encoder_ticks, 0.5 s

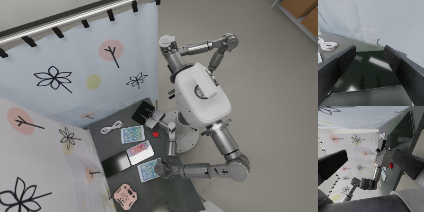R joints 163 111 -132 121 -32 53 -113, 60 -196 216, 99 7 -12, -12 0 -99, 94. L joints -143 -108 31 88 23 -56 84, 299 -202 79, 43 -84 -32, -89 -45 -1, 59. Camera 346 200 1302, -14 -31 -94, -90 43 0
3907,3315,540,3421,1688,2654,761,94,418,818,2398,3054,2310,1416,3007,59

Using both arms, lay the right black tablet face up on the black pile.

3907,3315,540,3421,1688,2654,761,94,522,824,2360,2903,2407,1539,3009,0
